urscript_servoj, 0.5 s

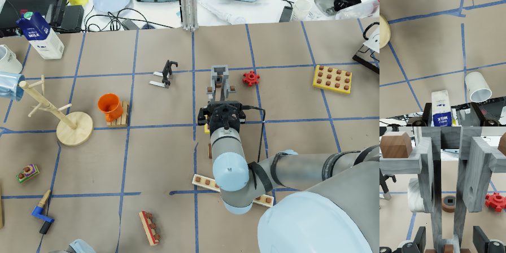R joints 113 -57 127 -219 -110 11, 565 -85 118, 87 0 -50, 0 -100 0, 59. L joints -44 -94 -104 -48 68 -128, 577 640 293, 51 1 -86, 15 98 10, 49. Camera 177 -20 802, 42 4 -91, -2 -100 -5
servoj([1.9685, -0.9876, 2.2090, -3.8210, -1.9192, 0.1966]) # right
rq_move(82) # right
servoj([-0.7636, -1.6465, -1.8133, -0.8408, 1.1916, -2.2378]) # left
rq_move(111) # left

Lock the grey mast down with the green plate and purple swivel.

servoj([-0.5652, -1.6910, -2.0362, -0.9592, 1.1560, -1.5301]) # left
rq_move(112) # left
